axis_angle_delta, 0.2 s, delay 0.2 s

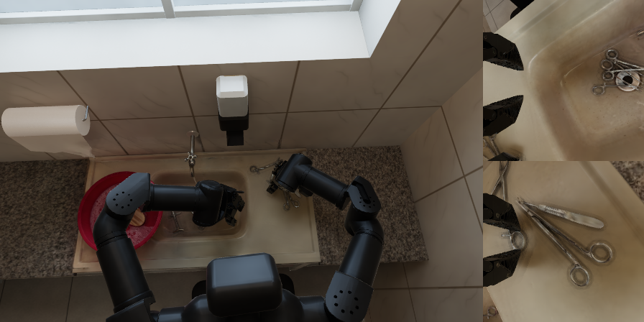R 494 -166 16, 12 17 -98, -81 59 0, 30. L 351 -5 100, -10 -18 -98, 87 -49 0, 41. Camera 70 -10 1346, 38 -2 -92, -8 -100 -1

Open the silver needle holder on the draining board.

right position: 0.0 0.0 0.1; rotation: 0.58 0.15 0.80 0.1; gripper: 4.2
left position: 0.0 0.0 0.0; gripper: 4.2
